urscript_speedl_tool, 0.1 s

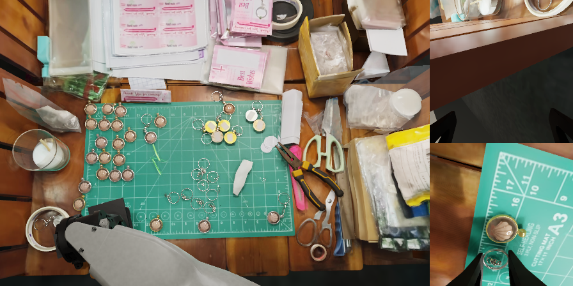R -175 728 -21, 0 100 2, -27 -2 96, 24. L -463 599 -89, 1 62 79, 0 79 -62, 89. Camera 744, 2 98 21, 100 -2 0

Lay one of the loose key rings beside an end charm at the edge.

speedl(in_tool([0.010, -0.014, 0.011, 0.04, 0.00, -0.02]), a=5) # right
rq_move(204) # right
speedl(in_tool([0.000, 0.000, 0.000, 0.00, 0.00, 0.00]), a=5) # left
rq_move(3) # left
